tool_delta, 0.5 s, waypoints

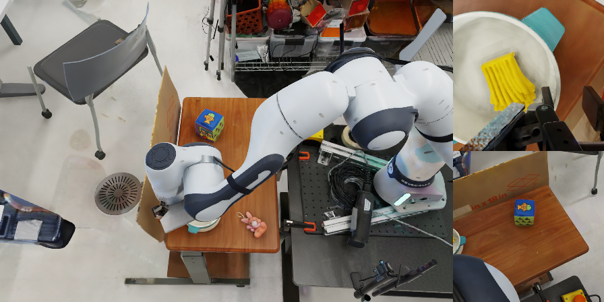R -148 1016 406, 0 100 1, -89 0 -45, 32. Camera 1081, 0 85 52, 100 1 0

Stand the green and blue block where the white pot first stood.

R381395445500500469539
